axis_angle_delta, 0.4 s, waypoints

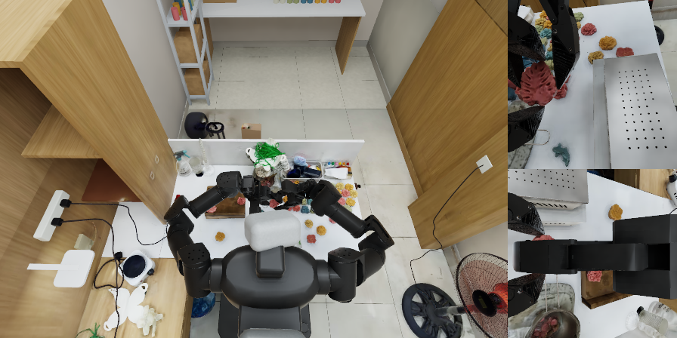R 405 -47 189, 6 63 -77, 100 -2 7, 49. L 406 -46 186, 4 -51 -86, 4 86 -51, 61. Camera -144 30 1395, 53 3 -85, 2 -100 -2

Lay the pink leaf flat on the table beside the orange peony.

right position: 0.0 -0.4 -0.5; gripper: 3.7
left position: -0.1 2.5 2.4; rotation: 0.56 0.20 0.80 1.5; gripper: 7.2
